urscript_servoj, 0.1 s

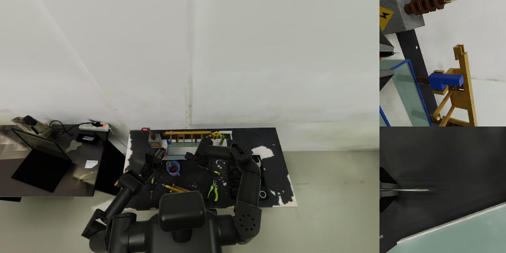R joints -79 -24 111 -86 -85 69 -8, 368 -156 18, -6 -13 -99, 90 -43 0, 3. L joints 2 43 -23 -122 40 30 12, 459 144 158, 80 -40 -44, -45 -89 0, 25. Camera 44 -28 1300, 46 -3 -89, -6 -100 0
servoj([-1.3742, -0.4256, 1.9370, -1.4929, -1.4846, 1.2061, -0.1407]) # right
rq_move(247) # right
servoj([0.0400, 0.7512, -0.3989, -2.1267, 0.6940, 0.5242, 0.2030]) # left
rq_move(195) # left

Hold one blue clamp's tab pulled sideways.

servoj([-1.3745, -0.4256, 1.9379, -1.4924, -1.4857, 1.2049, -0.1408]) # right
rq_move(255) # right
servoj([0.0342, 0.7219, -0.3706, -2.2700, 0.7405, 0.6152, 0.3316]) # left
rq_move(194) # left
